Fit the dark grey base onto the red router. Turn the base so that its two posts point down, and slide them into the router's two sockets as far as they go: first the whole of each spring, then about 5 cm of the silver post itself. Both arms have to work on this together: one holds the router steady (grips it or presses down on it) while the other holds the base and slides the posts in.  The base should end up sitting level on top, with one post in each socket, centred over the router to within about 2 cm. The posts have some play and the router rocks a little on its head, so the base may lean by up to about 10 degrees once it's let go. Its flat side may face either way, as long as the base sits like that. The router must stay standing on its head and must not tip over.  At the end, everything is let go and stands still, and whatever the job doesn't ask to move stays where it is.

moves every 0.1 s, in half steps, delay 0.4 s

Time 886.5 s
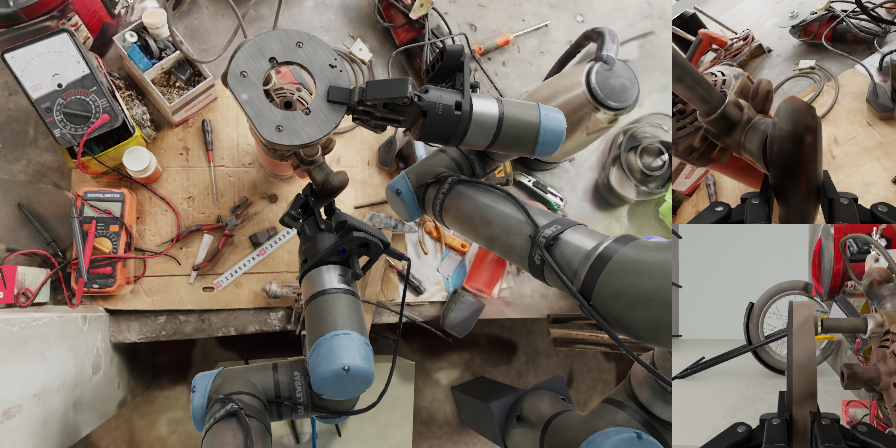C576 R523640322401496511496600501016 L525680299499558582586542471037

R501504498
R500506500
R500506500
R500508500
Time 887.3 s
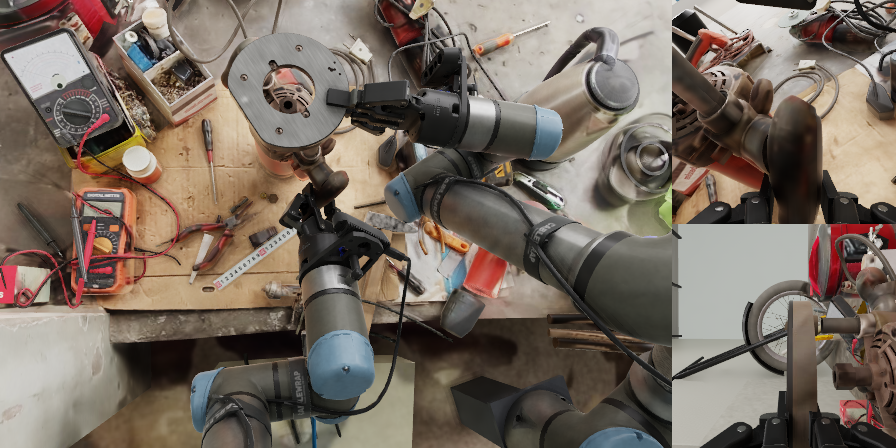C576 R523642322401496511496600501016 L525680299499558582586542471037

hold
hold
hold
hold
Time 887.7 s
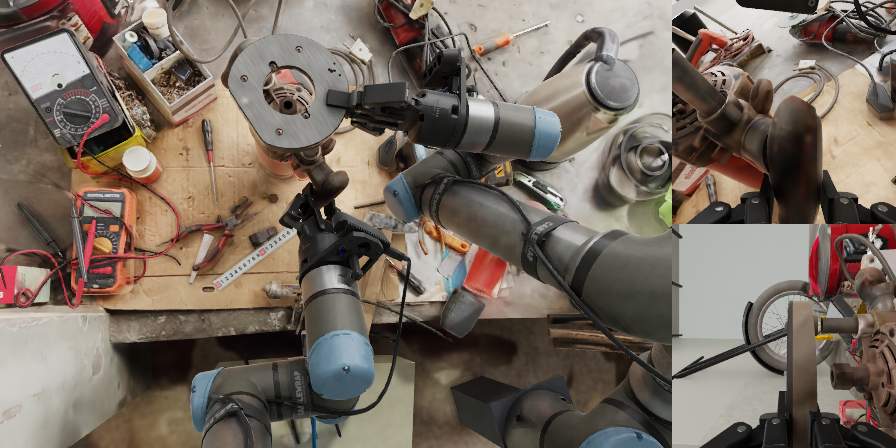C576 R523642322401496511496600501016 L525680299499558582586542471037

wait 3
R500504500500500500540
R500504500500500500540
R500504500500500500540
R500502500498500499537
R500502500498500499525
R500502500500500500513
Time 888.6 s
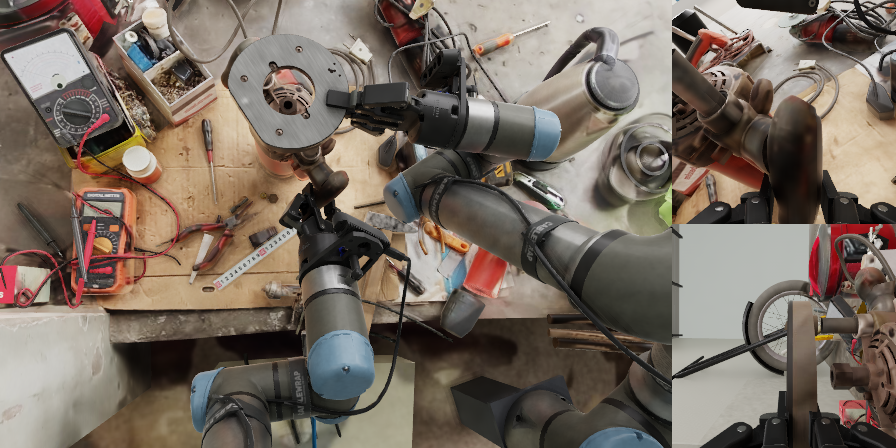C576 R523642322401496510496600502020 L525680299499558582586542471037

hold
hold
hold
hold
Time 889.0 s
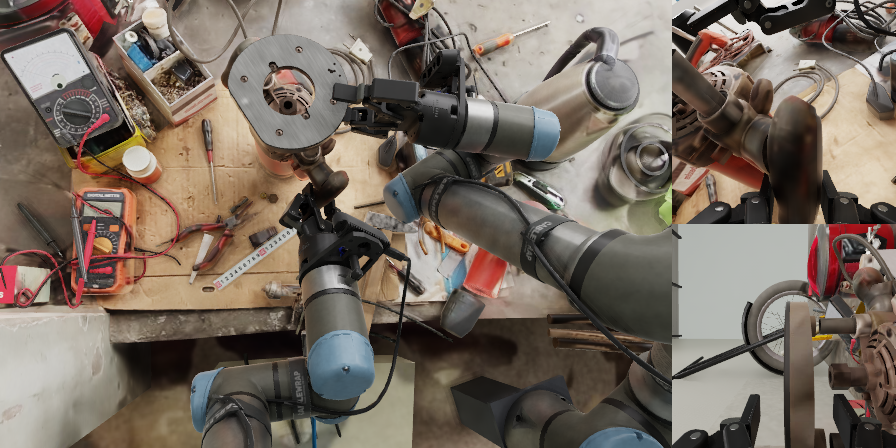C576 R523643322401496511496600501061 L525680299499558582586542471037

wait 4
L500500500500500500532
L500500500500500500532
L500500500500500500532
L500500500500500500524
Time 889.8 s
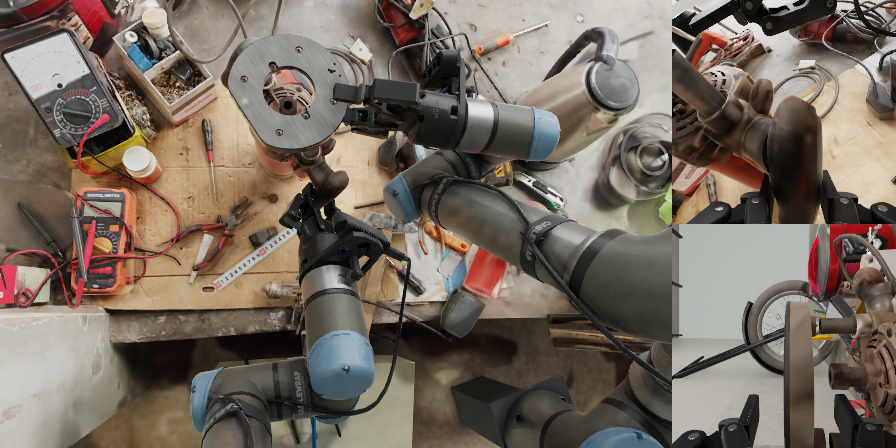C576 R523643322401496510496600501062 L525680299499558582586542471037

L500500500500500500511
hold
hold
hold
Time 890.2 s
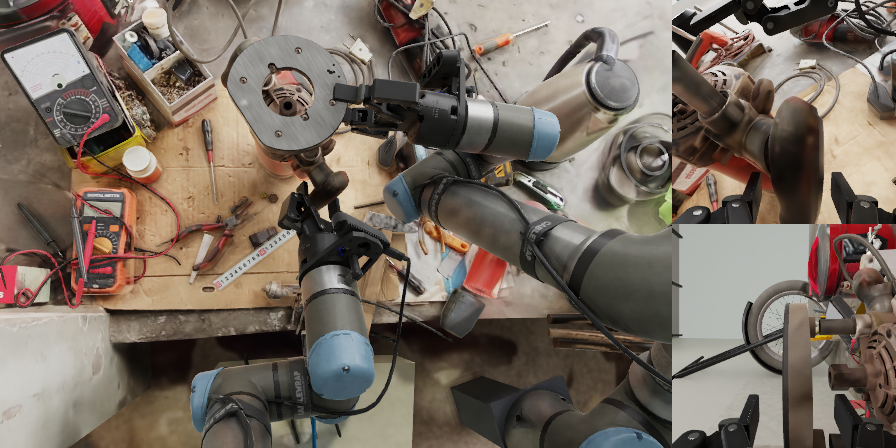C576 R523643322401496511496600501062 L524680299499558581586542471064

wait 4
R509500499
R516500498
R528500496 L502496494
R530498495 L502492490
R534498497 L502490486
R525498497 L500492489
R523494496 L500490485
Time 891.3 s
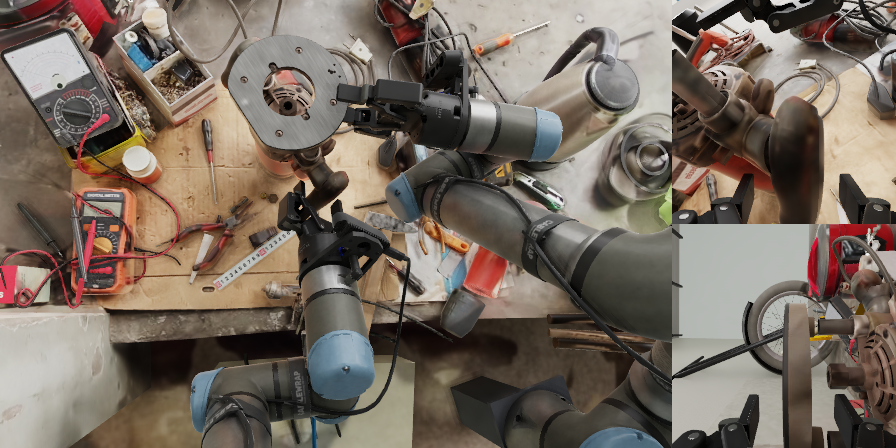C576 R525643322401496511496600502062 L524680299499558582586542471069

R521490496 L500486478
R523488496 L500484474
R521490496 L499484476
R519490497 L500486478
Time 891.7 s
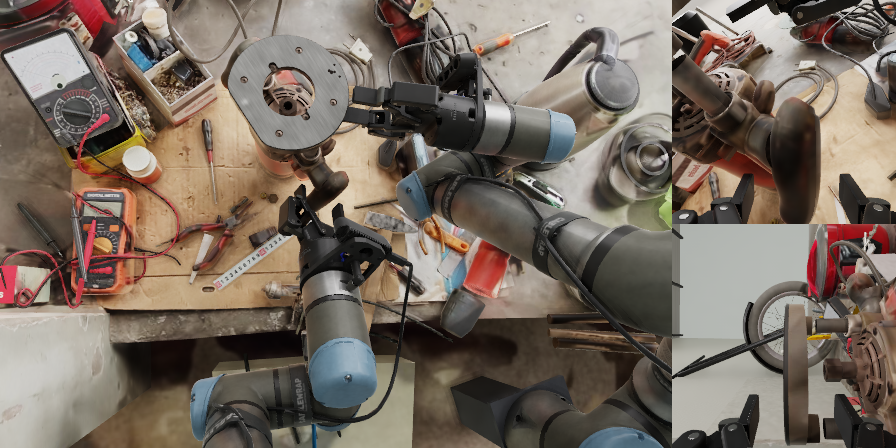C576 R530643321401496511496600502062 L525678297499558582586542471069

R514492497 L502490486
R520476498 L501480472
R528462494 L501470455
R530460495 L500466452
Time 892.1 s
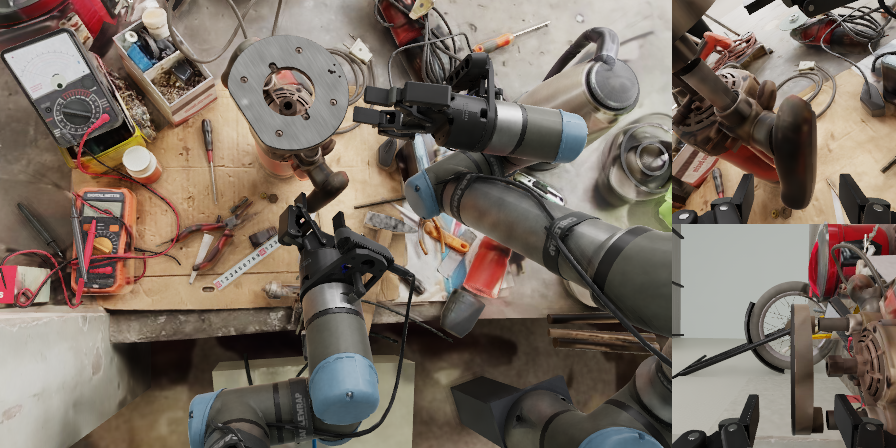C576 R534642321401496511496600502062 L524675293499558582586542471069

R521472496 L501478466
R510486497 L500490485
R505492498 L500496494
hold
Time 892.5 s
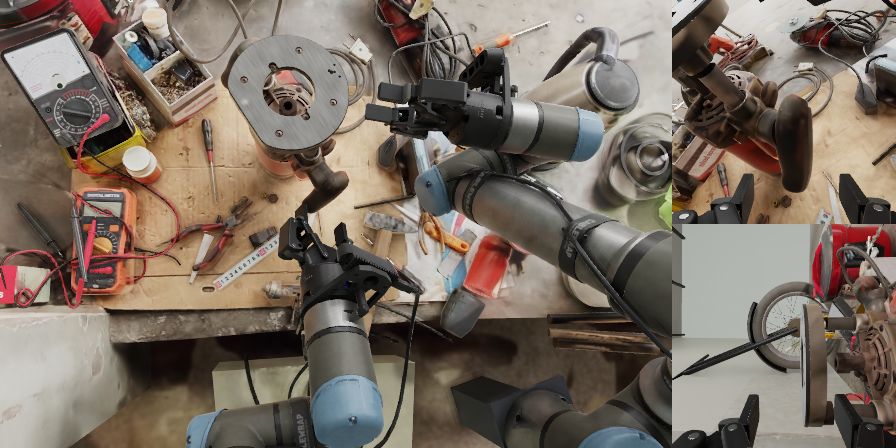C576 R537637320401496511496600502062 L525671287499558582586542471069

hold
hold
hold
hold
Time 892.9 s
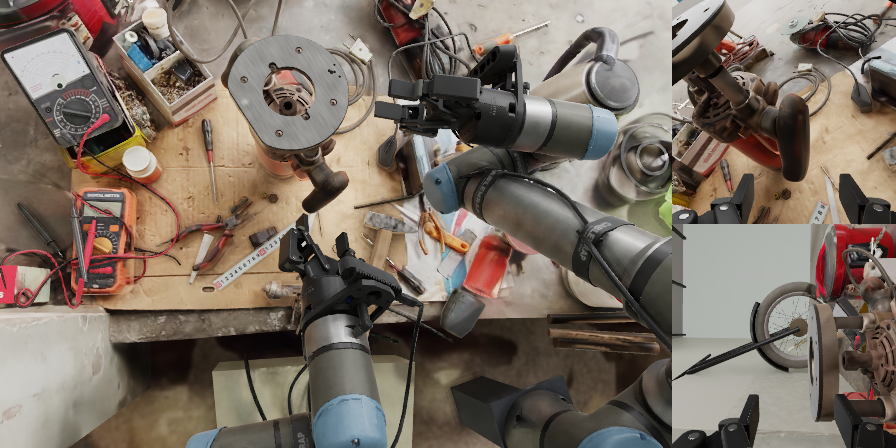C576 R539635320401496511496600502062 L525669284499558582586542471069

hold
hold
hold
hold
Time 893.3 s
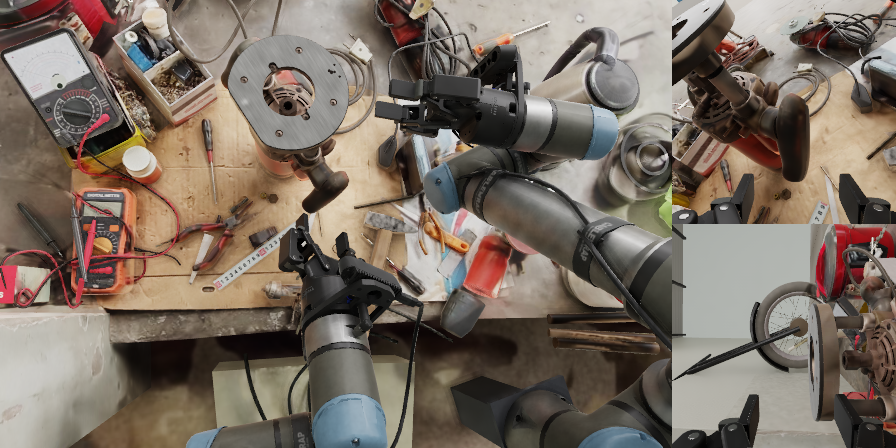C576 R539635320401496511496600502062 L525669284499558582586542471069

hold
hold
hold
